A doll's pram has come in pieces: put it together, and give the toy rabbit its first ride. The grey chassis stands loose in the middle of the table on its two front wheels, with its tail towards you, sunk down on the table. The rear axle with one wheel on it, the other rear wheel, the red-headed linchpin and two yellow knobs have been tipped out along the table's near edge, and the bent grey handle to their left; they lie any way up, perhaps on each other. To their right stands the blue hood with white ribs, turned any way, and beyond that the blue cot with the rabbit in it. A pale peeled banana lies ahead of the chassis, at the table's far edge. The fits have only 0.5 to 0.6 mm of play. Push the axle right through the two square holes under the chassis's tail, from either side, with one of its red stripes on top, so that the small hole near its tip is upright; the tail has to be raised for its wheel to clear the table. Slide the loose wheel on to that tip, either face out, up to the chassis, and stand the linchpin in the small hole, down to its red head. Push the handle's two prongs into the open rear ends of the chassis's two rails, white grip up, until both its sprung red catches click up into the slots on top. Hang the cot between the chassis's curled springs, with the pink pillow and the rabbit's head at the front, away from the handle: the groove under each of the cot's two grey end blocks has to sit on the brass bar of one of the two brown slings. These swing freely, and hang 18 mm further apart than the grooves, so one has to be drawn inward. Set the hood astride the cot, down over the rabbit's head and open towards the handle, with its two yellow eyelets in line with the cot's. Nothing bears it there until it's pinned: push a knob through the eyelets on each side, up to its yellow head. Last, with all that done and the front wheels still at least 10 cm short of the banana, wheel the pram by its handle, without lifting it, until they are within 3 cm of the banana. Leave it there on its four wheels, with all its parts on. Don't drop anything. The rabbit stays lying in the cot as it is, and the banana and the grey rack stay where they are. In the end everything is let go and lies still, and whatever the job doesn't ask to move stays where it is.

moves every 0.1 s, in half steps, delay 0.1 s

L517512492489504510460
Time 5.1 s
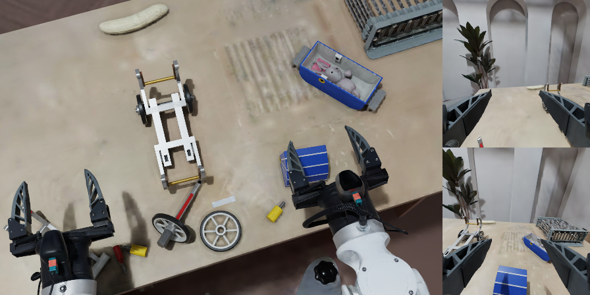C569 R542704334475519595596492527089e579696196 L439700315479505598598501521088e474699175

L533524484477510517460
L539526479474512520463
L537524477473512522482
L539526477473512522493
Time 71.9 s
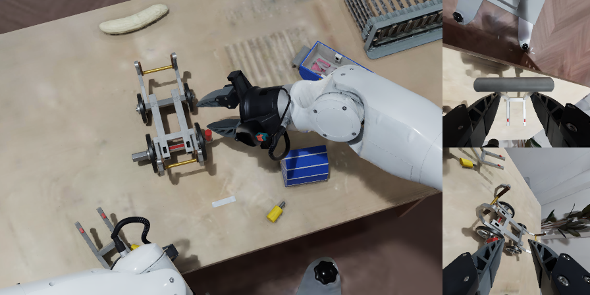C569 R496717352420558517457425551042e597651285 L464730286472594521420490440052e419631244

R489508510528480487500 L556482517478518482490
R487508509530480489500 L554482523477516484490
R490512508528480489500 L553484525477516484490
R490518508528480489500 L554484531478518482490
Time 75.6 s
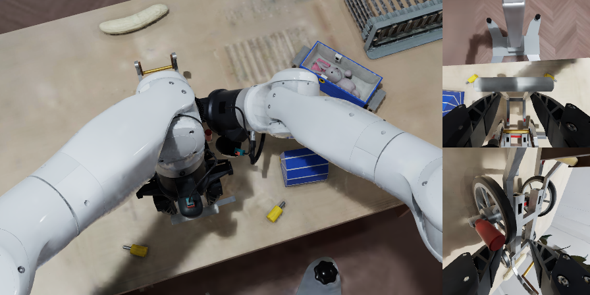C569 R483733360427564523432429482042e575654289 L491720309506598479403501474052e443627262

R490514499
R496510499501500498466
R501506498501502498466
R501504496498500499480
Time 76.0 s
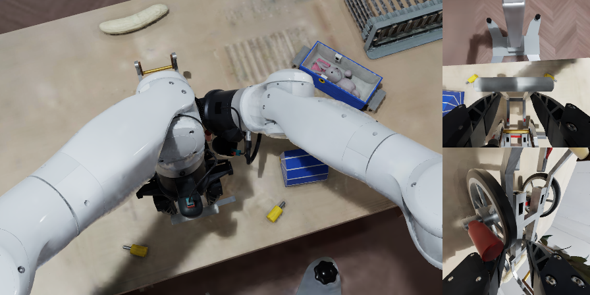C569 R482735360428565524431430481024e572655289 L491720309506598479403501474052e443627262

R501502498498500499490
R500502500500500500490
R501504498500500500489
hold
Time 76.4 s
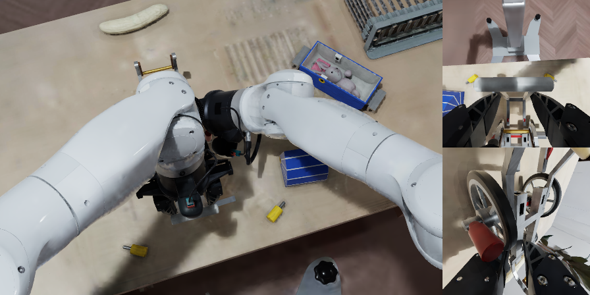C569 R482735360428565524431430482019e572655289 L491720309506598479403501474052e443627262

hold
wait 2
L499498504
L497498510
L496498514
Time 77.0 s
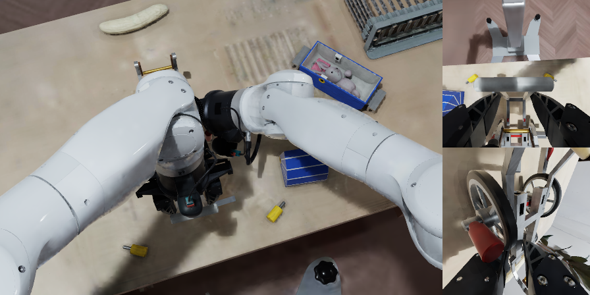C569 R482735360428565524431430482019e572655289 L490720310506598479403501475052e444627262

L496498514501502498490
L497498510
L499498510
L501498511e512490503
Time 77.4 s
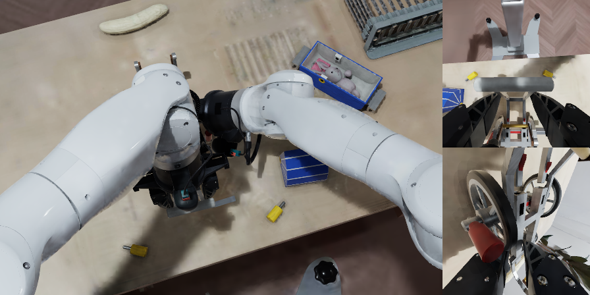C569 R482735360428565524431430482019e572655289 L489720312506598479403501475052e445628263

L502500509e512490503
L499496512
L501496511
L498498508
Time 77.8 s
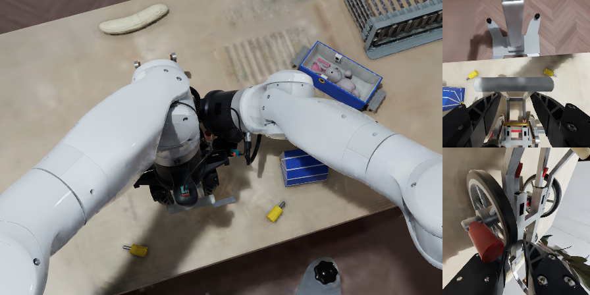C569 R482735360428565524431430482019e572655289 L489720313507597479403501476052e447627263

L498498506
L498498506
L498498506
L497498505
L497498505
L497498505
L499498504
L499498504
L497498505
L497498503
L499498504
L499498504
L498498499
L499498496
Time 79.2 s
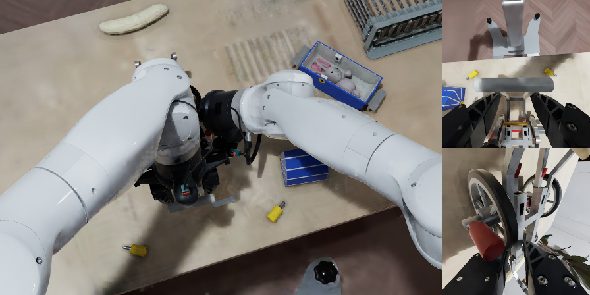C569 R482735360428565524431430482019e572655289 L489720313507597479403501476052e447627263

L500498492
L503498490
L505500491
L503500495
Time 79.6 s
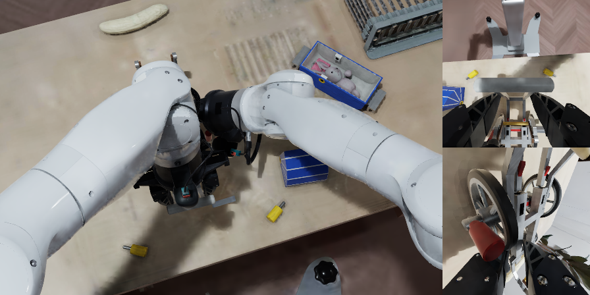C569 R482735360428565524431430482019e572655289 L489720313506598480403501475052e446626263

L501500496
L502500494
L503500495
L503500497
hold
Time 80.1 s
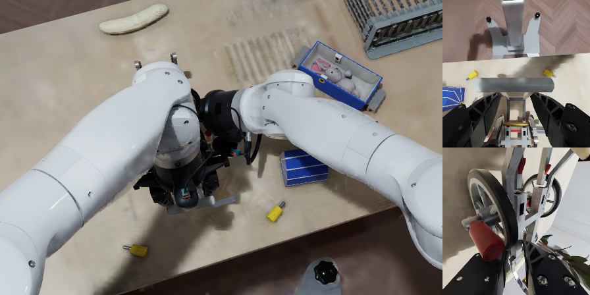C569 R482735360428565524431430482019e572655289 L489720312506598480403501475052e446626263

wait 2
L503500497502500501490
L502500499505500503490
L499500504
L496500507
L496500507
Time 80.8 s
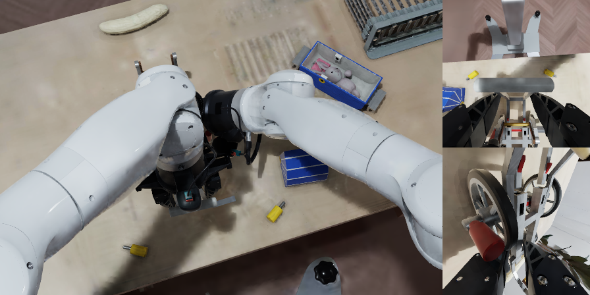C569 R482735360428565524431430482019e572655289 L490720312505598481403501475052e445626263

L498500508
L498502508
L498502508
L498502506
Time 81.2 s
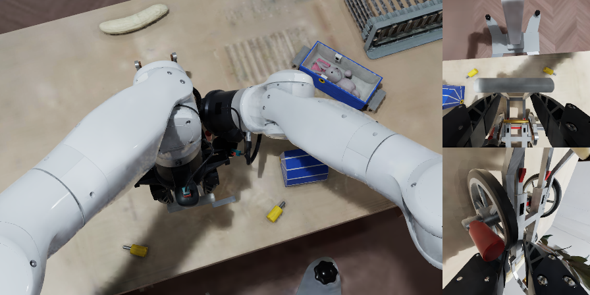C569 R482735360428565524431430482019e572655289 L489720314505598481403501475052e446626263

L501502502
L502500501
hold
hold
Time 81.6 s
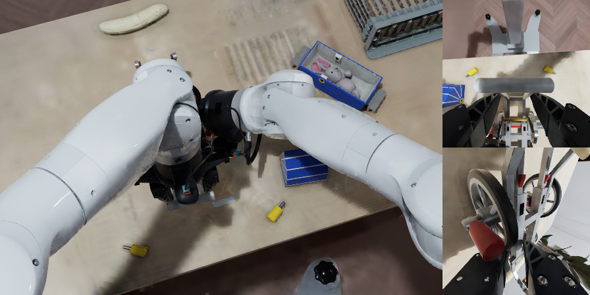C569 R482735360428565524431430482019e572655289 L489720314505598482403501475052e447626263

hold
L498502506
L496500514
L495500517
L498502516
L499502510
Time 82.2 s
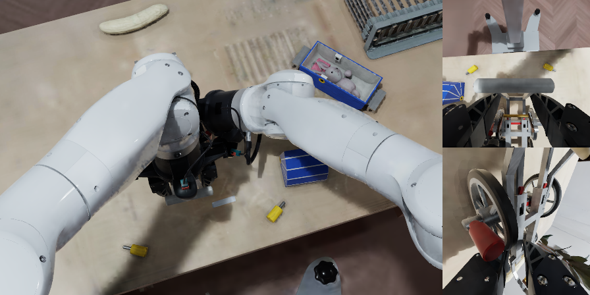C569 R482735360428565524431430482019e572655289 L488720317505598482403501475052e448627264

L500500508
L497500510
L497500510
L497502510
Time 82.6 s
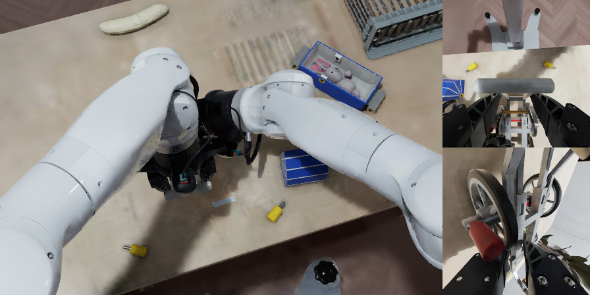C569 R482735360428565524431430482019e572655289 L488720319505598482403500475052e450628264

L498502508
L500500508
L501500504
hold
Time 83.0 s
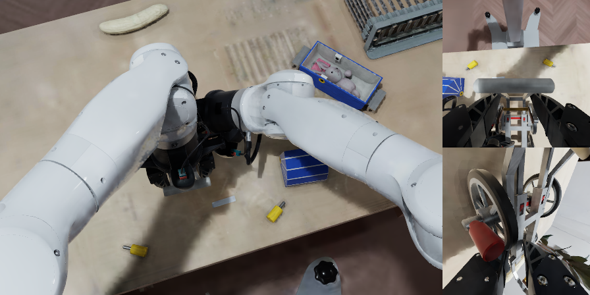C569 R482735360428565524431430482019e572655289 L487720320505598482403500475052e451629265

hold
hold
R500500500500500500514
R500500500500500500512
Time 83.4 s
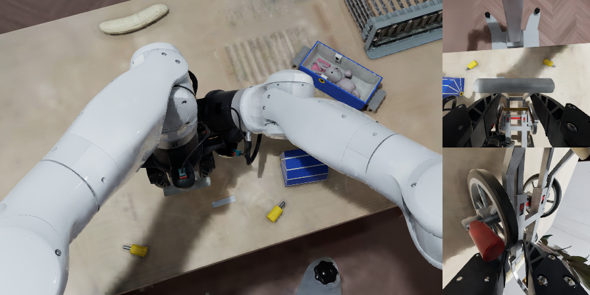C569 R482735360428565524431430482021e572655289 L487720320505598482403500475052e451629265

R499498502500500500508
R500492508
R498492508
R498492506
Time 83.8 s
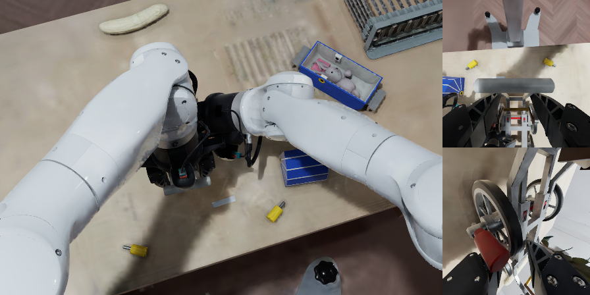C569 R482736359428566523431430482030e573655289 L487720321505598482403500475052e451629265

R518478496
R540462490
R556462499493512504500
R557470503485522508500
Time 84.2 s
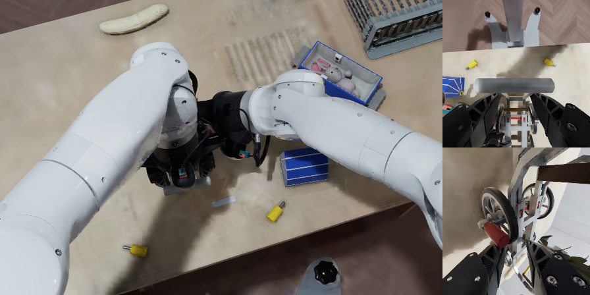C569 R487732358428565523431430484030e580653289 L487720321505598482403500475052e451629265

R555480504480526511500 L500500500500500500514
R552484508480528511500 L500500500500500500512
R551490510478528511540 L497474505500500500508
R550492505478528511540 L494448509
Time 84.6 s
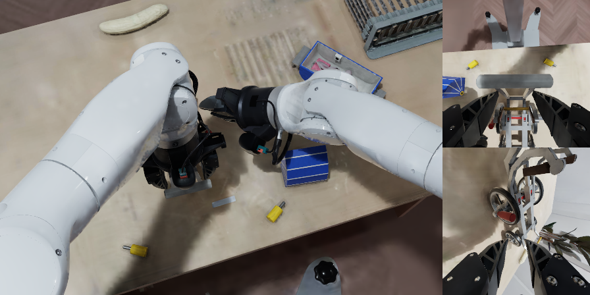C569 R498727360428563528436424507037e591650287 L488719320505598481403500475062e451628265

R552492508481528509540 L469446498504490507500
R548496505478528511526 L445458481507478514500
R532498504488518507513 L453474483503484511500e471452484
R532500504488516505500 L451484481504482509500e472456480
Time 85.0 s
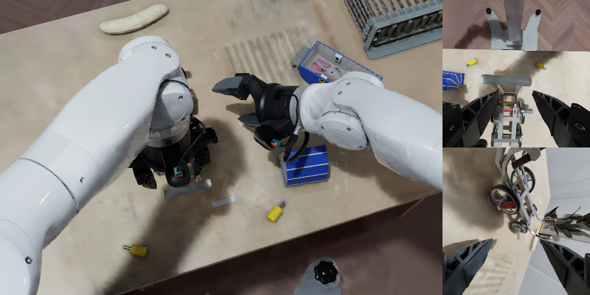C569 R507725361429562534445422530087e599650284 L482711318501599483406496467062e446621262

R540498505481522509500 L445488473507474514500
R534500505488516507500 L454492477504482509500
R534502505488518505500 L454496477504480507477
R542500505481526509500 L447500467505468512477
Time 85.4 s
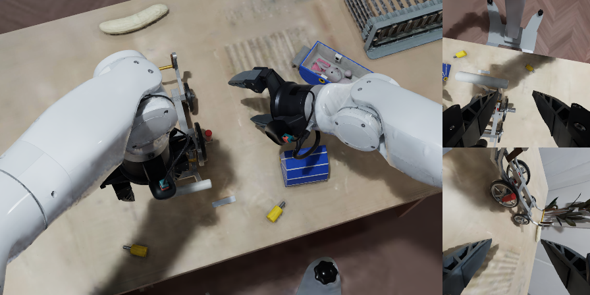C569 R514725363431562537454423544088e603649282 L474710314497599486412490453057e440615258

R554500508478528511500 L442502462505466512488
R554502508478528511500 L448502463505466512500
R552502508478528511500 L455504459503464511500
R550502505478528511500 L459506458503466511500
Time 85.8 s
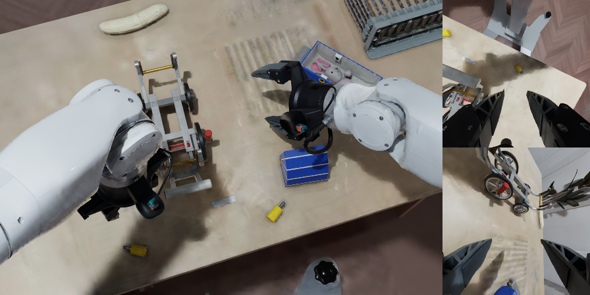C569 R523725364434563541471428563088e608649279 L464711306490599488428485432040e433611253

R552504506479528509500 L465512453501466511500
R552504508479528509500 L468516448499466510500
R550504507480528511500 L474520441497468512500e489490487
R550504507481528509500 L478524436494468513500e494494492
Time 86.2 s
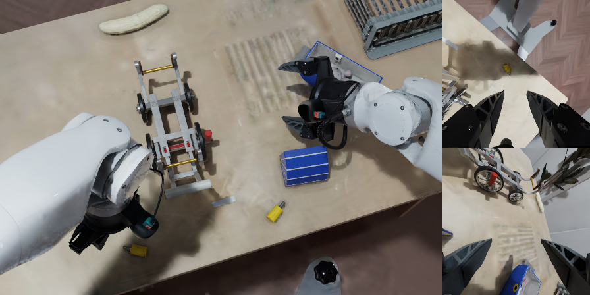C569 R533725366438565544491438578088e612649276 L458715296485598486449480416040e428610250

R532506502488516505500 L488514460495482509500
R526502503490512506500 L493518457494486507500
R532506504486518507500 L491528442493480511500
R540506506486520507500 L493534434491482510500
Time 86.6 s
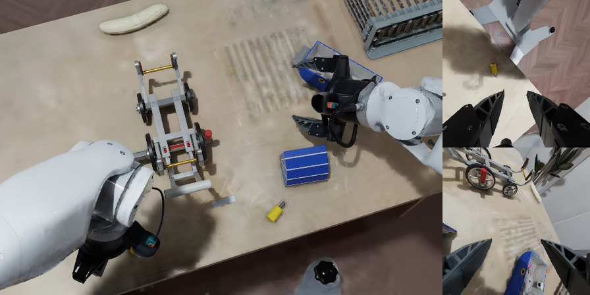C569 R540725367440566546505446584088e614648275 L455719287480596481465475410040e428610249

R536506505486520507500 L500540438493486511500
R538506506486520507500 L503548441495488511500
R536504505488518507500 L508552440495490511500
R540508506486520507500 L521552475505498512500
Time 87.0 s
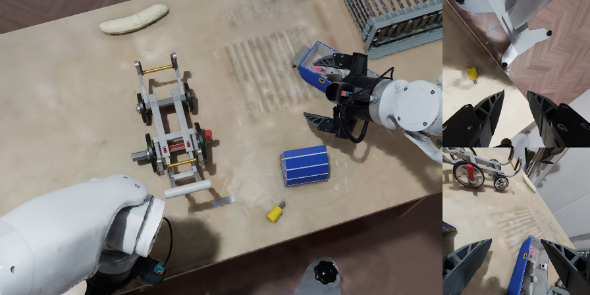C569 R547726368443568547520456587088e615648273 L455727275475594476478470407040e428614251

R540508505483522508500 L537554510515506512500
R538506506486520507500 L539548519516508510500
R538508506486518507500 L537530531516508509500
R538508506486520507500 L538514550520506510500
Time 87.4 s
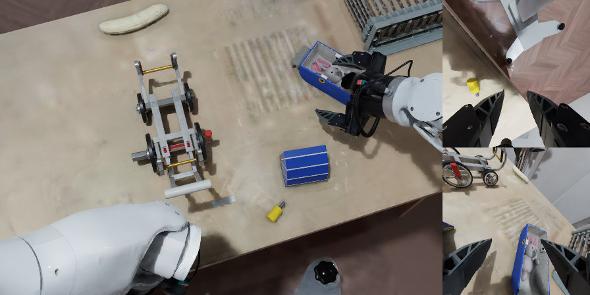C569 R554727369446570547535467588088e616648272 L461736278467593486479479405040e434621256

R538508506488520507500 L537508554521506508500
R536510505488520507500 L534500552521502508500
R540512505486520507500 L529492555523498508500
R536510504486518507500 L527490555521500506500
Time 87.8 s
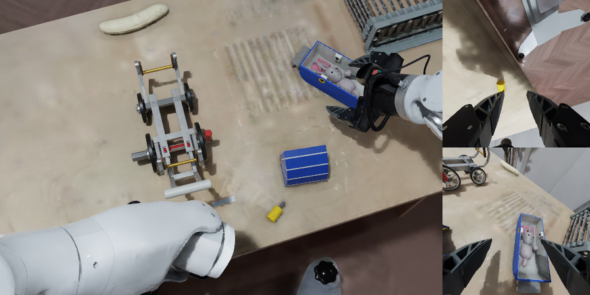C569 R561729370450572548548478585088e617648272 L467737290461592502478493403040e441624261

R524506504491510504500 L515496529510500503500
R526508505491512504500 L505500505
R530510504488518507500 Le514486504
R530512504488518507500 Le515482504
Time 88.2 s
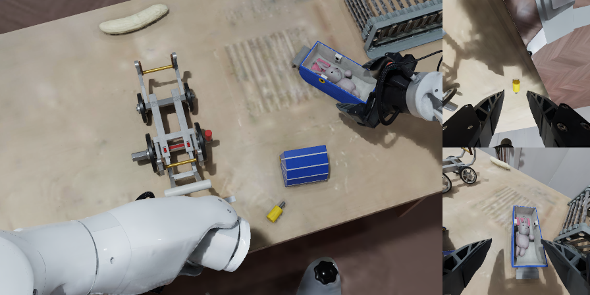C569 R566731371452574547558487580088e617649272 L470736295459591508479500402040e445624262

R518508503493510504500 L499494504
R514506502493508502500 L499496502
R514506502493510502500
R516506502495510503500
